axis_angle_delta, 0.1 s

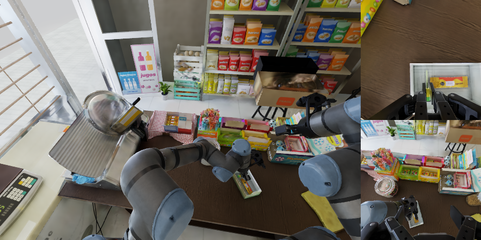R 371 -393 425, 49 3 -87, 0 -100 -3, 88. L 385 -306 49, 8 -25 -97, -96 -29 0, 11. Camera -68 0 957, 69 4 -72, 3 -100 -2

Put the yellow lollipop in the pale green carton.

left position: 0.0 0.1 -1.6; gripper: 2.2
